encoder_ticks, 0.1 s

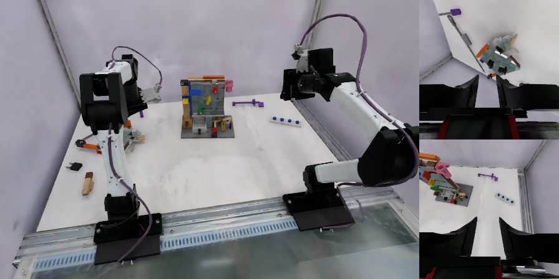R joints 3 49 54 -32 0 0, 287 -292 270, 90 4 -44, 5 -100 0, 54. L joints -5 106 93 -53 -7 72, 436 324 163, 42 9 -90, -87 -24 -43, 42. Camera -472 137 727, 76 -14 -63, -17 -98 0
2077,2602,2667,1686,2043,2046,54,1994,3253,3110,1444,1968,2863,42

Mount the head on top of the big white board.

2075,2601,2665,1691,2040,2046,54,1974,3336,3176,1373,1896,2985,42
